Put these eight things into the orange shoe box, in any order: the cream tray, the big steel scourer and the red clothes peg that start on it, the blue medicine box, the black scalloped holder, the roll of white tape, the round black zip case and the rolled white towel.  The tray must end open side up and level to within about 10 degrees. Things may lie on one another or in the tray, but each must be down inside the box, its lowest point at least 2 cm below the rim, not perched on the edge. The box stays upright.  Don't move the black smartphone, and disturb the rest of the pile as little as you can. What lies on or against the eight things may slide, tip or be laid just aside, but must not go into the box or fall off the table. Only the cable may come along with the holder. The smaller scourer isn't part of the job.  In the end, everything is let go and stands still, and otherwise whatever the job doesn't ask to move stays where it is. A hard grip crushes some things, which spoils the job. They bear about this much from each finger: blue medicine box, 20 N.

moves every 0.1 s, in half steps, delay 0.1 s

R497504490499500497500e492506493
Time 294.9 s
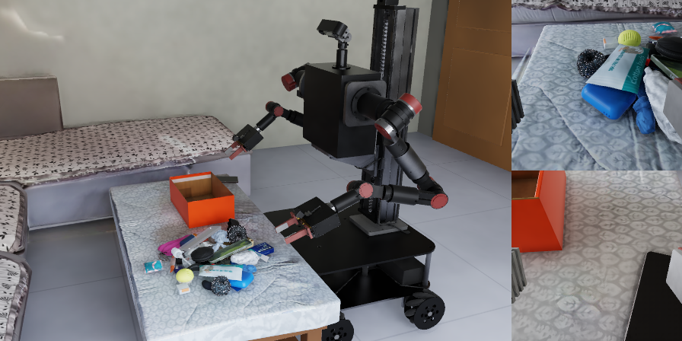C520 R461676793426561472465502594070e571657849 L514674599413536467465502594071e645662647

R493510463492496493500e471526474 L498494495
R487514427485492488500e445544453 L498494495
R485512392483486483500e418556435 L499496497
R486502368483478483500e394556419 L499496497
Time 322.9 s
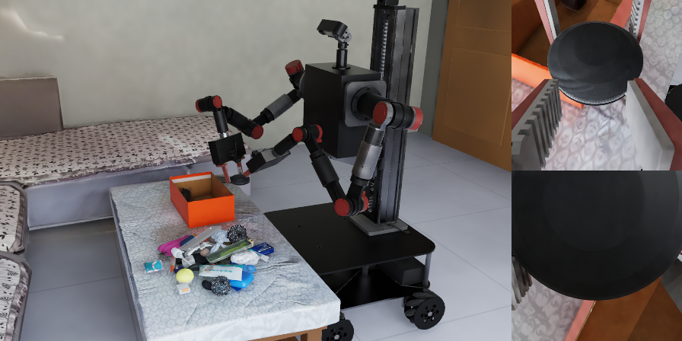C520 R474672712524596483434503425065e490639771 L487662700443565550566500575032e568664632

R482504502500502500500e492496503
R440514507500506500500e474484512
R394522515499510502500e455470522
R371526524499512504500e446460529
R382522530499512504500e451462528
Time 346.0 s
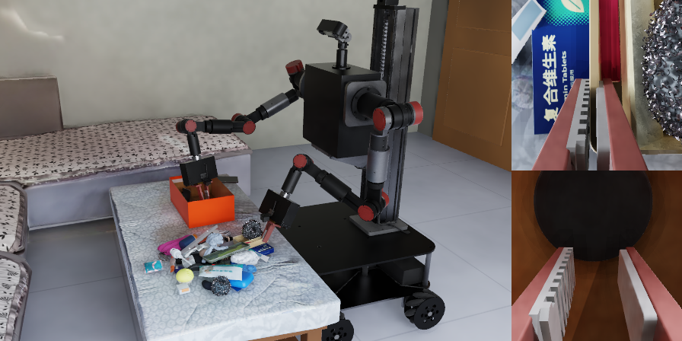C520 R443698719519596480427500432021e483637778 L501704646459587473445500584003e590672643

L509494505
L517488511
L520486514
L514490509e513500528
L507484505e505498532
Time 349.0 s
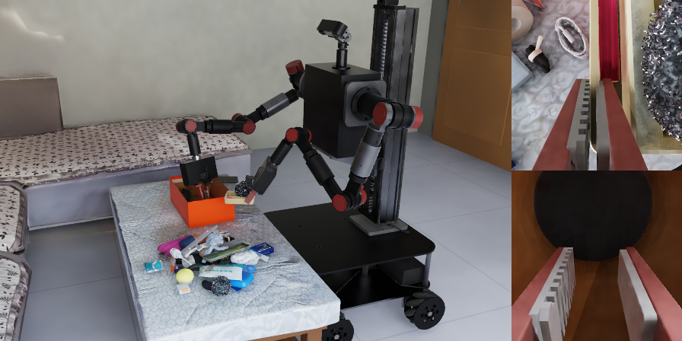C520 R443698719519596480427500432021e483637778 L486680679448585509514498599003e567664642

L495484569496552499498e447464459
L501486560496548499498e451464460
L507488550496542499498e458466465
L511490538497534497498e466468472
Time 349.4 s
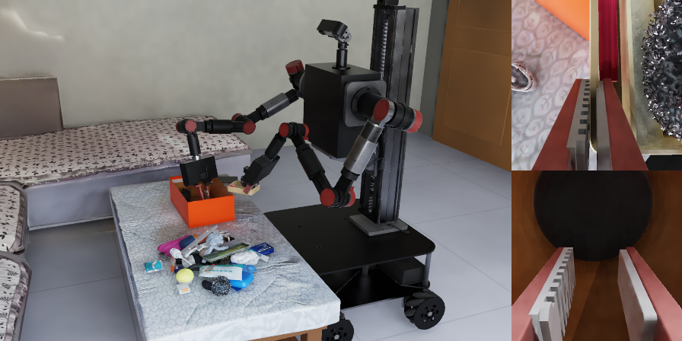C520 R443698719519596480427500432021e483637778 L485677693455586526550500587003e556657634

L513494528499528497498e472472477
L509496521499520497498e481480482
L505498510499512497498e486486491
L500498504e495496496
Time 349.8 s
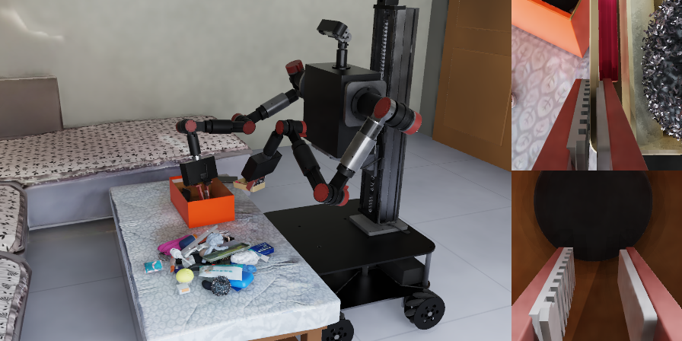C520 R443698719519596480427500432021e483637778 L487676698463587532565500576003e551652629

hold
hold
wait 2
R501492498498502499500e499502502
R502472490496506500500e498502506
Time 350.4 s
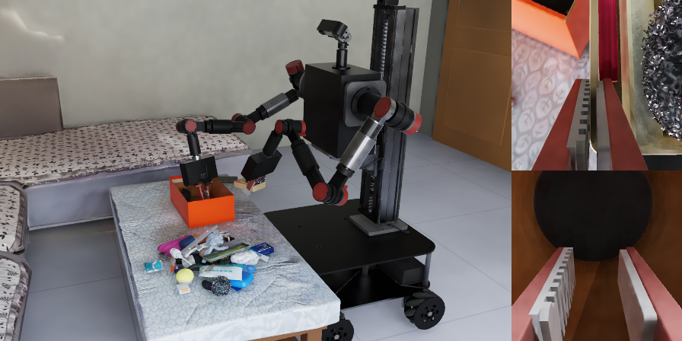C520 R443698719519596480427500432021e483637778 L488676699463587532566500575003e550651629

R505446482492508503500e494504511
R517424477490506503500e492504516
R536414477490504503500e489502517
R560412484493500502500e490506522
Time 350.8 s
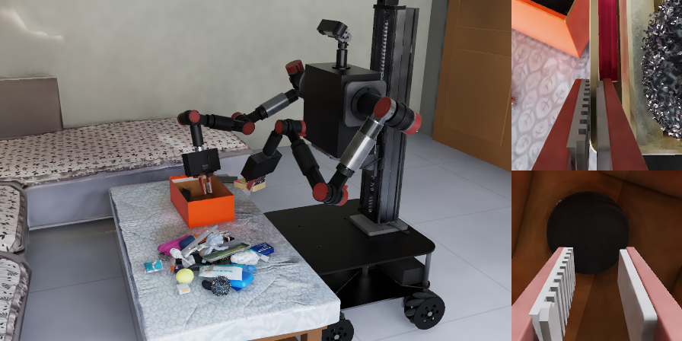C520 R447686714517595473423496436021e482638781 L488676699463587532566500575003e550651629

R581418494496494500500e489504524
R599432510500490500500e488504525
R609452529504486500500e490504526
R605470540509482499500e491504522
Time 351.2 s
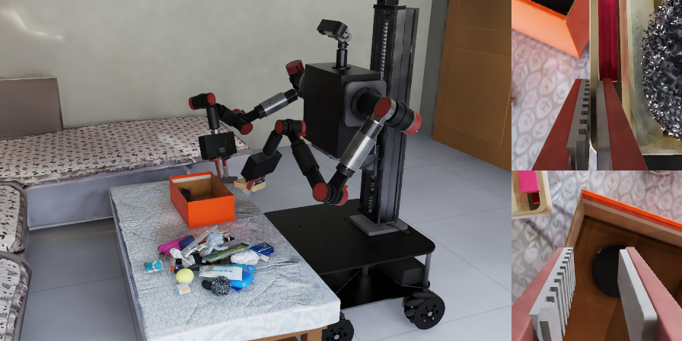C520 R465670714518594472426494433021e479638785 L488676699463587532566500575003e550651629

R592484546513484501500e491502518
R569494543513488501500e492500514
R540498530508492501500e496500509
R515500512e499500504
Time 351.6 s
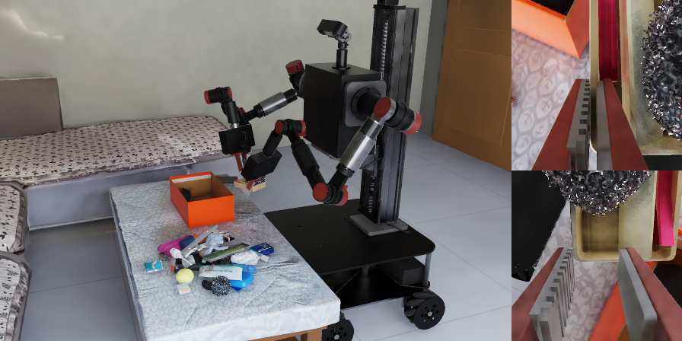C520 R482666723520596482433500426021e478639789 L488676699463587532566500575003e550651629

hold
hold
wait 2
R506522496499502497500e508514507
R521562489498504495500e526538516
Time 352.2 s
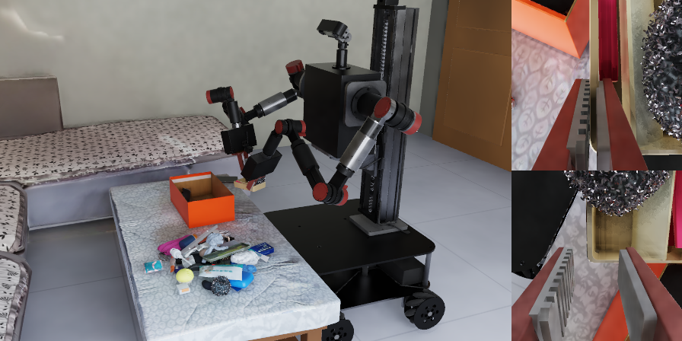C520 R484667724520596482434500425021e478640790 L488676699463587532566500575003e550651629

R525572490500504496500e530544518
R514538497e518524509
R503508499
hold
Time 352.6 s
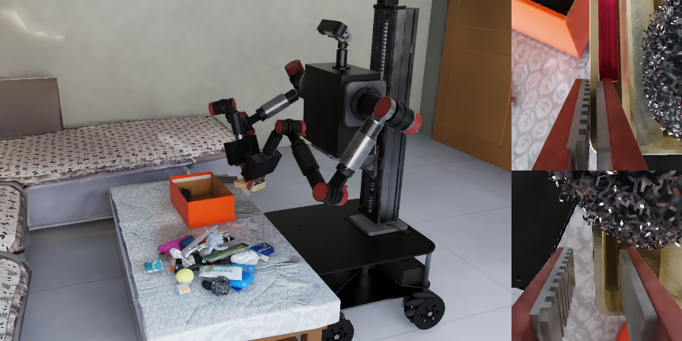C520 R487677722522596482432502427021e482645792 L488676699463587532566500575003e550651629

hold
hold
R500500500500500500490
R500500500500500500490
R502500501500500500487
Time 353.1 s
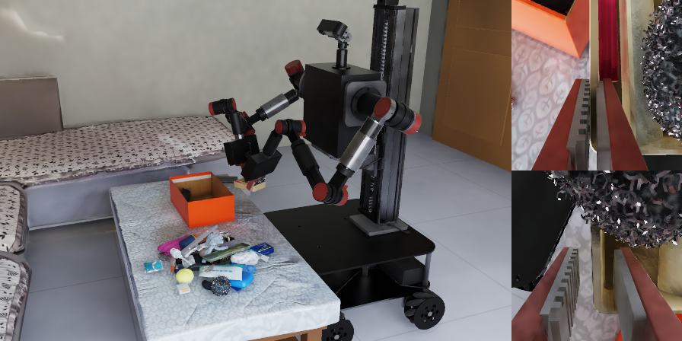C520 R487677722522596482432502427015e482645792 L488676699463587532566500575003e550651629

R500500500500500500489
R500500500500500500495
hold
hold
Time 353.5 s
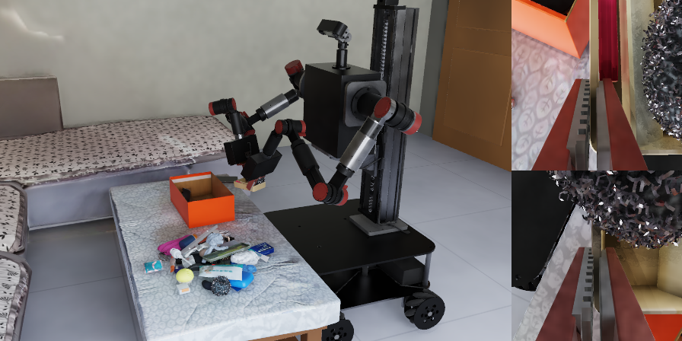C520 R487677722522596482433502426002e482645792 L488676699463587532566500575003e550651629

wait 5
L500500500500500500514
L500500500500500500508
hold
hold
hold
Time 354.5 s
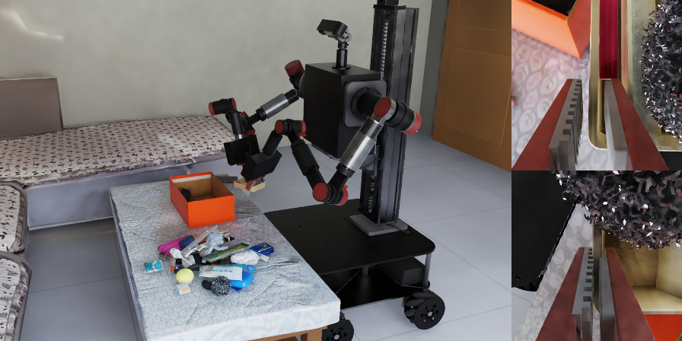C520 R487677722522596482432502427002e482645792 L487676699463587532566500575011e550651629

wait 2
L506488496
L510478491
L507482492e512516530
L507482494e517522541
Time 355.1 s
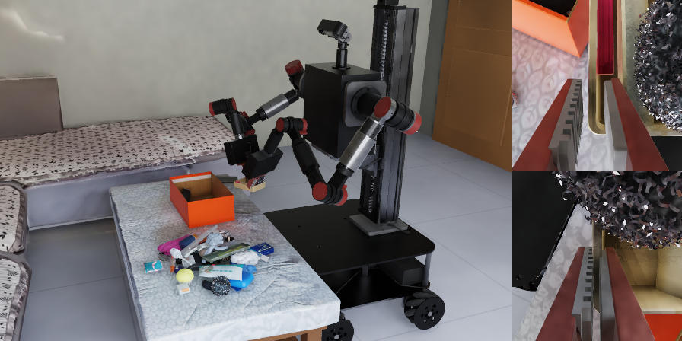C520 R487677722522596482432502426002e482645792 L488673697463587532566501575011e550651629

L510478495
L508482497
L503482497500500500540e503506527
L503476499500500500540e502504535
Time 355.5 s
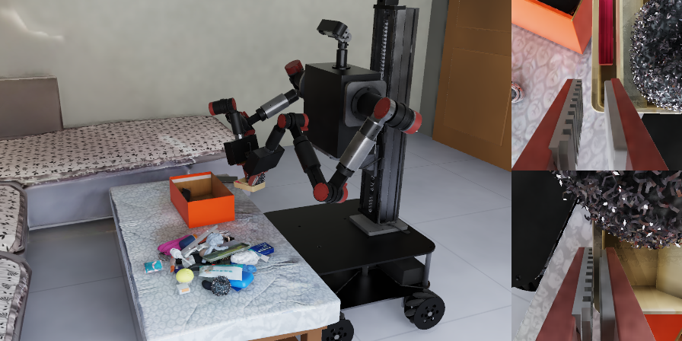C520 R487677722522596482432502426002e482645792 L490669696463587532566500575015e551653634

L504472500502498501540
L503472499500500500536
L501484498500500500524
L499494502500500500512e503502514
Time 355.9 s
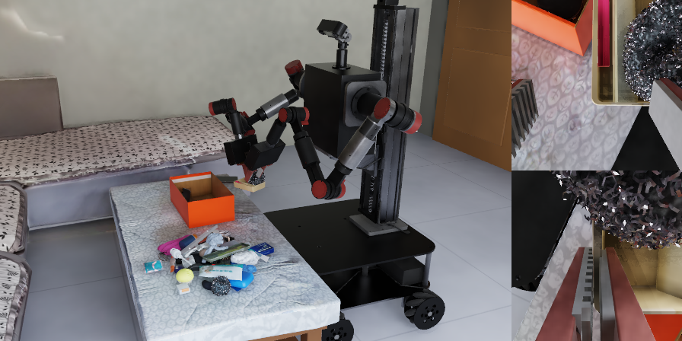C520 R487677722522596482432502426002e482645792 L490664696463587532566500575062e550652639

Le506504513
hold
hold
hold
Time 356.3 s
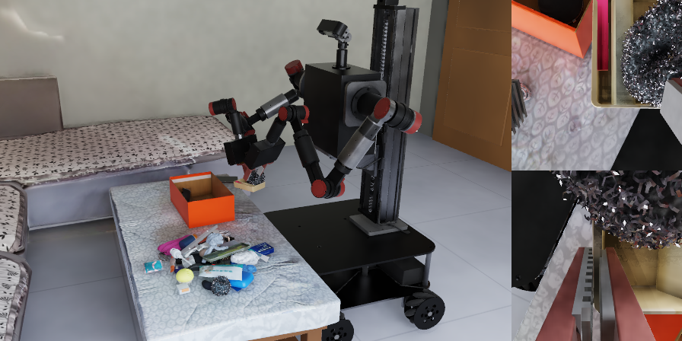C520 R487677722522596482432502426002e482645792 L490663696463587532566500575068e550652640

R494500498500504500499e502502501
R484498492499518502499e503502497
R467498485500534504499e507504492
R452498480502548507499e512506485
R440496477500562506499e516506480
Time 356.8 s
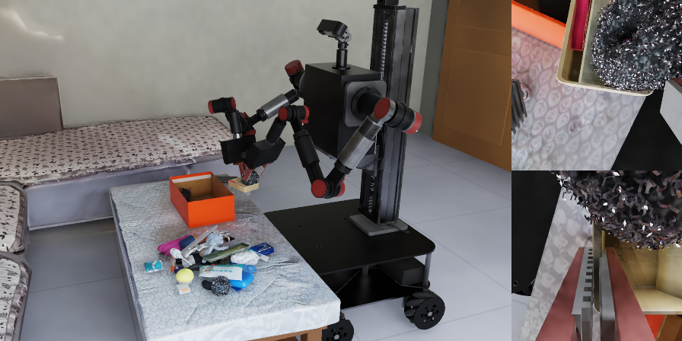C520 R482677720516596479420500441002e483646791 L490663696463587532566500575068e550652640

R430494482500574504499e519508479
R423494488499582502499e519506477
R420494495497586501499e522506476
R421496506497588501499e524506477
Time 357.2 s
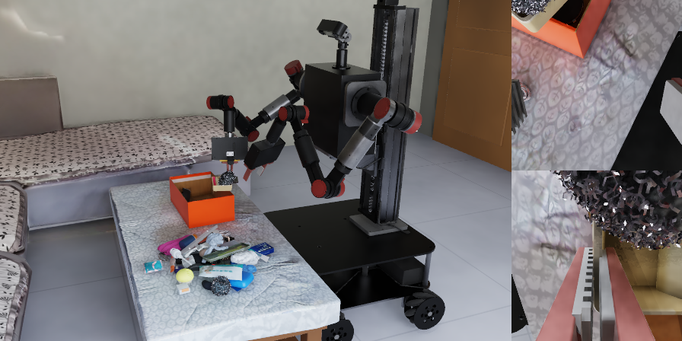C520 R466675717499597474400498494002e487647786 L490663696463587532566500575068e550652640

R425500517498586499499e524506477
R432504526499582497499e522504476
R441506531499578497499e520504480
R452506531499568497499e519504484
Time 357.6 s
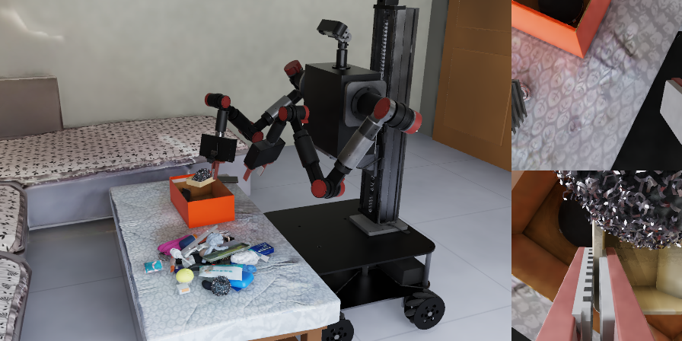C520 R450675721484596479417499556002e492648782 L490663696463587532566500575068e550652640

R463506531498556499499e516502487
R474506524500542500499e512502490
R485506516501524498499e507500494
R496502505500508500499e503500497
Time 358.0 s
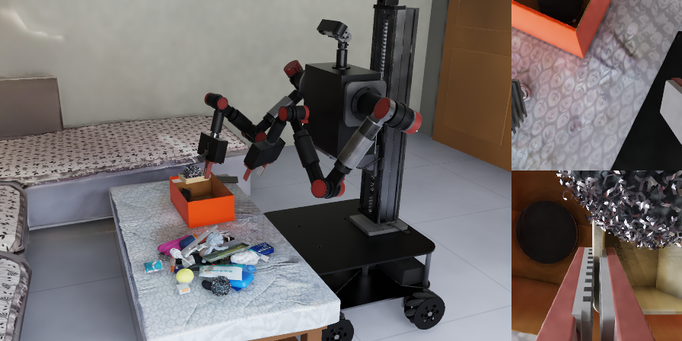C520 R443677727478597485443500582002e495649779 L490663696463587532566500575068e550652640

hold
hold
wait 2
R496530499e508510507
R494594498e530534522
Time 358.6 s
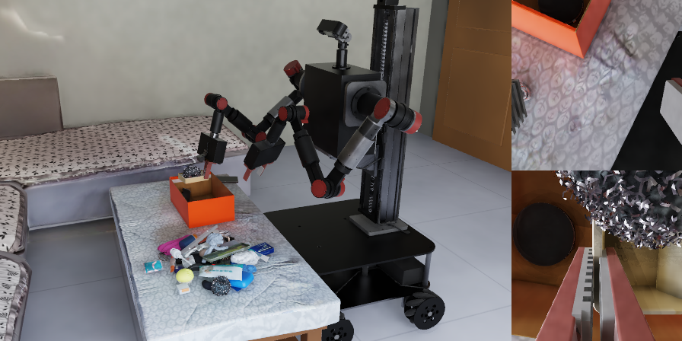C520 R443678727478596485445500583002e496650780 L490663696463587532566500575068e550652640

R502642501e549550534
R509622505e542540529
R507556505e521518512
R502512501
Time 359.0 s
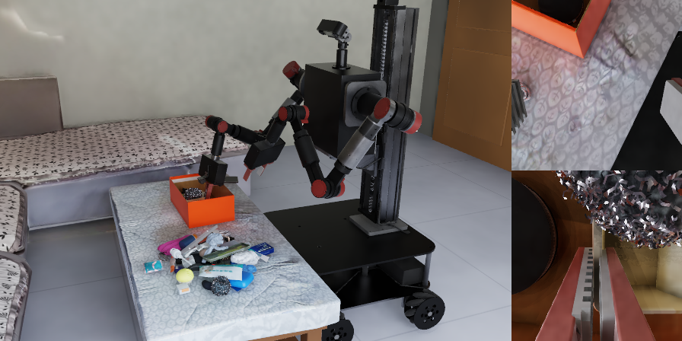C520 R443701728479597486445500584002e503657784 L490663696463587532566500575068e550652640

hold
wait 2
R496510499
R494522498
R494524498499500497499
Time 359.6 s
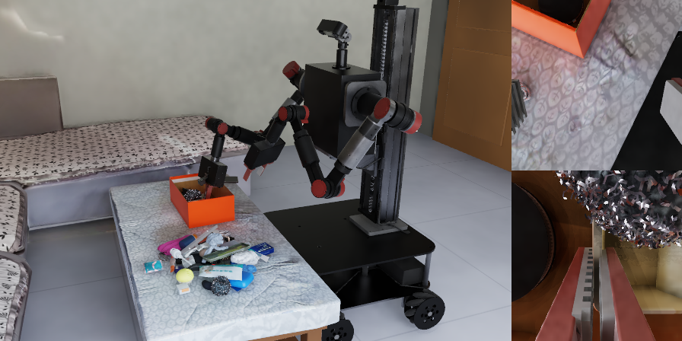C520 R443702727478596486445500584002e504658785 L490663696463587532566500575068e550652640

R496522499
R498522499
R500512500500498500514
R500504500500498500512
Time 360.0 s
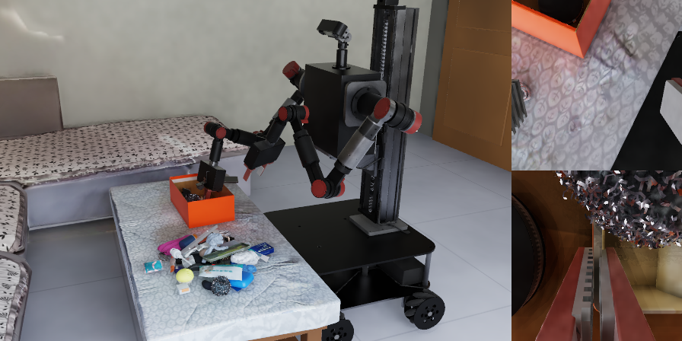C520 R442707727479597485445501584005e504658785 L490663696463587532566500575068e550652640

R501500498500500500506
hold
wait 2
R502488501
R505476504
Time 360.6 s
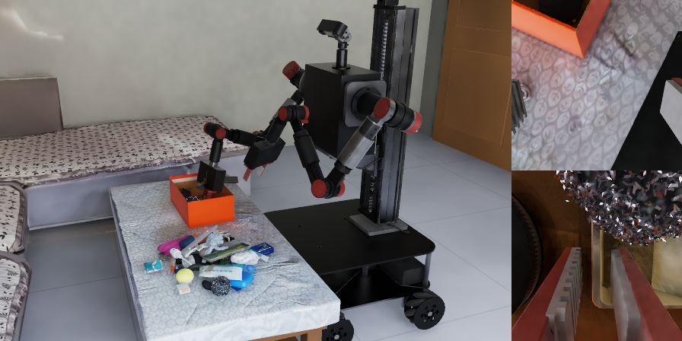C520 R442707727479597485445501583014e504658785 L490663696463587532566500575068e550652640

R505476504
R504476501500500500540
R502472501500500500540
R500470500500500500540
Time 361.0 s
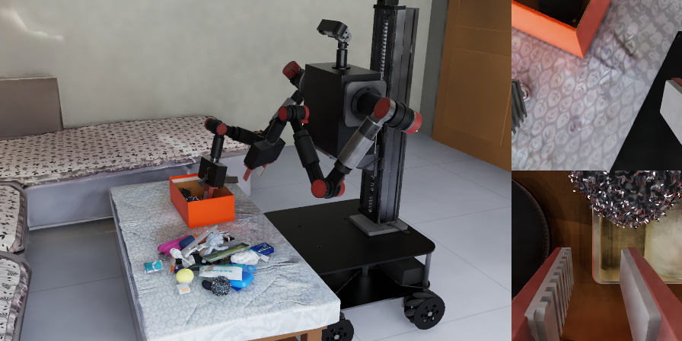C520 R443702728479597486444501583029e503658785 L490663696463587532566500575068e550652640

R500472500500500500533
R500480500500500500521
R500480500500500500508
R500476500
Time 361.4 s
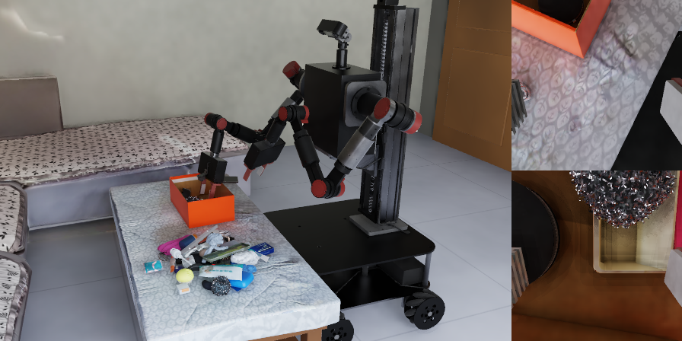C520 R443697728479597485444501583068e502656784 L490663696463587532566500575068e550652640

R500472500
R500470500
R501474498
R500486500
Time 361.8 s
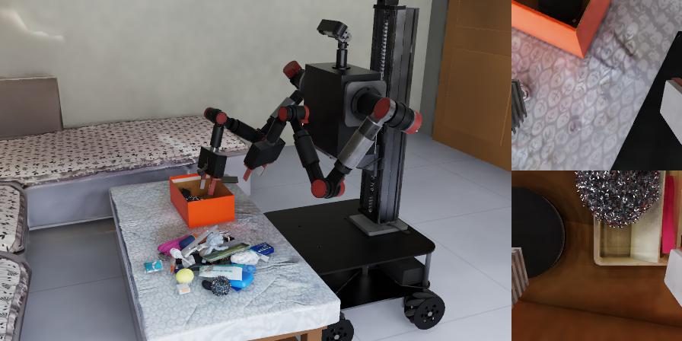C520 R443691728479597485444501583068e500655783 L490663696463587532566500575068e550652640

hold
hold
hold
L499504497502498501500e505504498
L493512491502490501500e511510500
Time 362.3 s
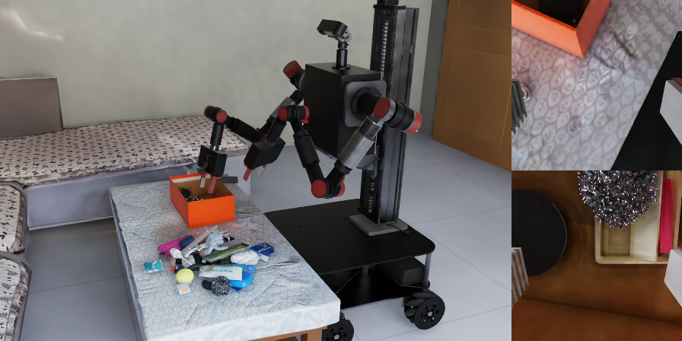C520 R443690728479597485444501583068e500654782 L490663696463587532566500575068e550652640

L489522485503480499500e520516503
L486534475505470498500e530524505
L485544466505462498500e540532507
L485554456504454500500e550536508
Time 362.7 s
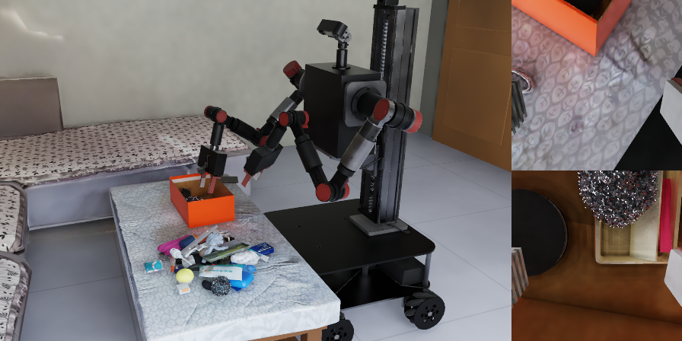C520 R443690728479597485444501583068e500654782 L488669692458586528552498585068e555656641

L488562448504450500500e558540509
L497566441504448501500e566540512
L506568434501444503500e574538513
L514570428499444504500e578536515
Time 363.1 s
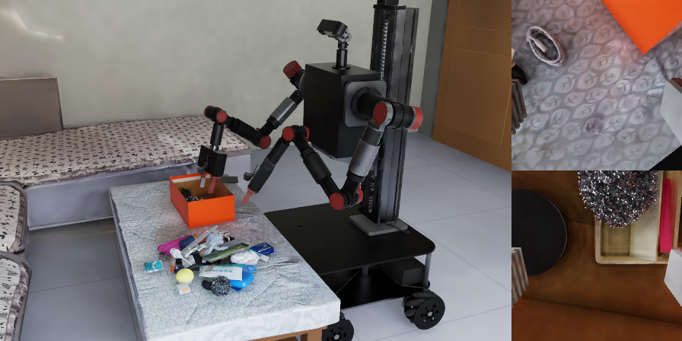C520 R443690728479597485444501583068e500654782 L485681680449585513516495599068e568664644

L521566427498446506500e582532516
L532560427495450507500e585528517
L541552430494452511500e587522518
L548544435491456512500e588518516
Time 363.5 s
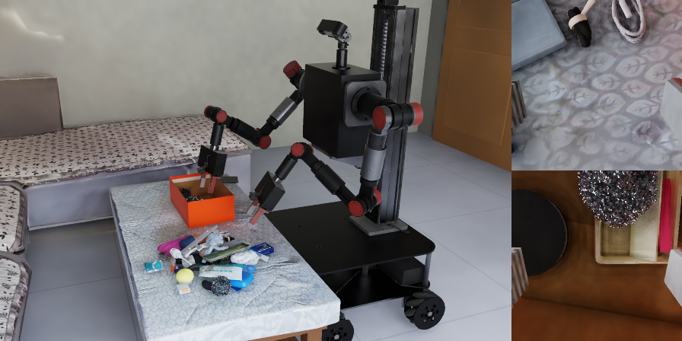C520 R443690728479597485444501583068e499654782 L490694665444582489477497597068e584670647

L550534442491462512500e583512517
L551524451491468514500e579506517
L550516459489474513500e573502515
L547510466489478513500e565500514
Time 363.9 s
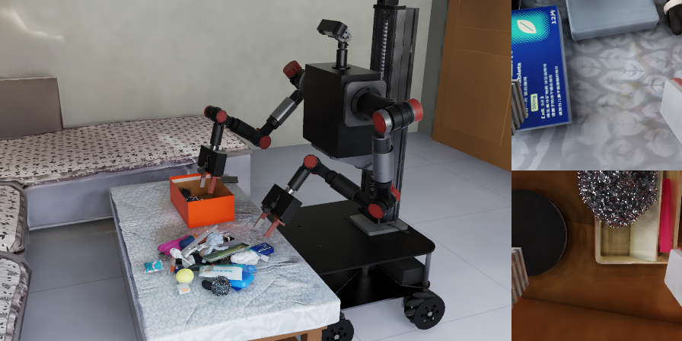C520 R443690728479597485444501583068e499654782 L500700653442575468451499587068e601673650

L539506476491484512500e556498511
L532504482495488509500e546496509
L524500488495492507500e531496508
L515500495497496503500e518498505
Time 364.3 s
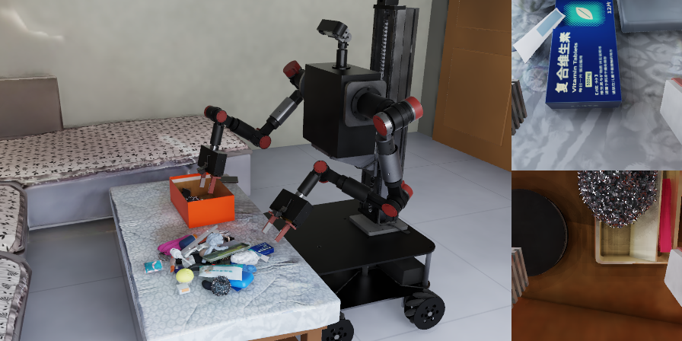C520 R443690728479597485444501583068e499654782 L507701648441568458442499581068e612672652

L505500498e506500502
hold
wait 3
L493508497
L488518491
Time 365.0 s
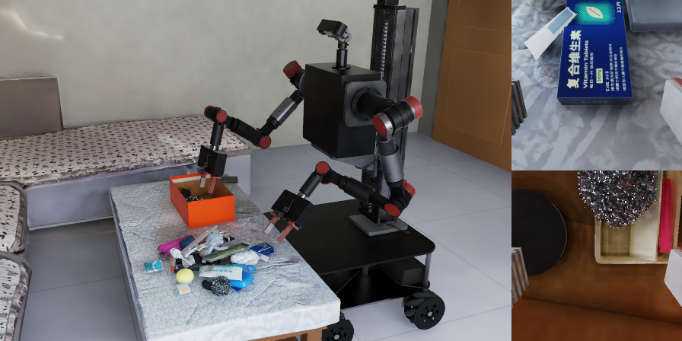C520 R443690728479597485444501583068e499654782 L508701648441568456441500581068e614672653

L485522490e507498511
L483520489e507496515
L491512495501502503500
L490512492
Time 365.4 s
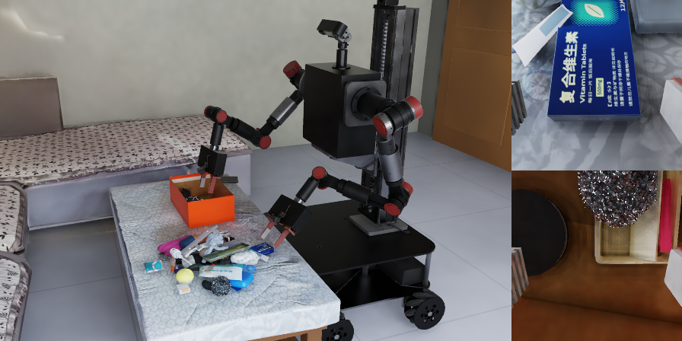C520 R443690728479597485444501583068e499654782 L505705645440567456441500581068e614672654

L486520491
L490516492e498498512
L488512491e497498514
L485516490
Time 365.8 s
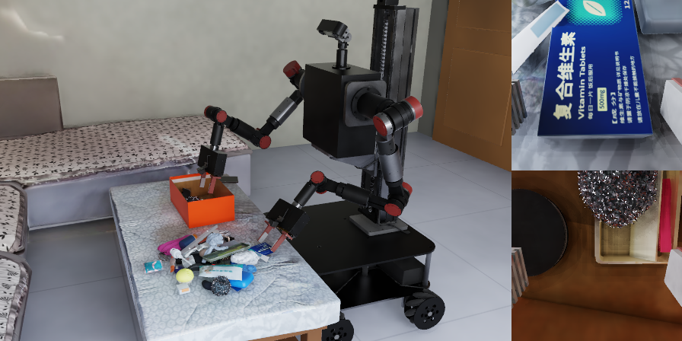C520 R443690728479597485444501583068e499654782 L503708644439567457441499581068e614672653

L490512492500500500495
L496502499500500500495
L500500500500500500494
L500500500500500500494
